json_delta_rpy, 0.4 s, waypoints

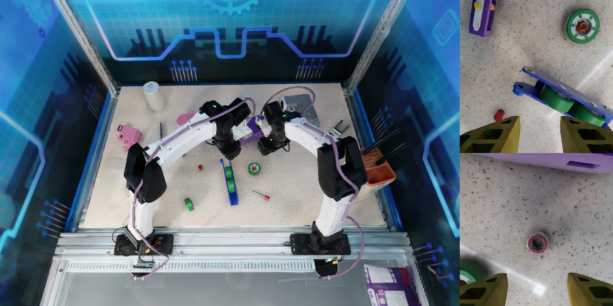R 361 -150 67, 21 13 -97, 50 -87 0, 42. L 293 7 157, 10 -11 -99, -77 -64 -1, 30. Camera -164 -8 951, 49 1 -87, 0 -100 -2

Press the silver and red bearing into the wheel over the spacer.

{"right": {"position": {"x": 9.1, "y": 4.1, "z": -39.0}, "rotation": {"roll": 0.2, "pitch": -1.0, "yaw": 0.2}, "grip": 0.44}}
